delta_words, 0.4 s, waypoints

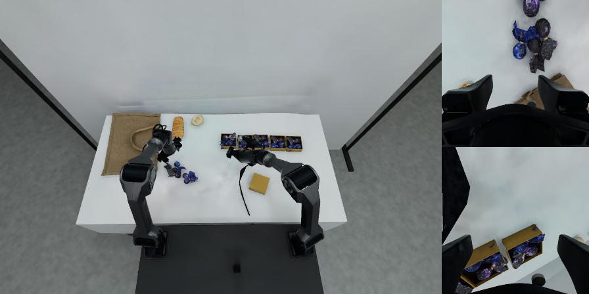R 80 1040 515, -34 85 41, -89 -43 16, 96. L -247 1025 521, -4 99 13, -63 8 -77, 66. Camera 1141, 0 88 48, 100 0 0

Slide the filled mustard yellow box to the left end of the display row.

R right 34 down 5 near 50 tipaway 5 cw 11 tipleft 2 open 1 L right 0 tipaway 0 open 1
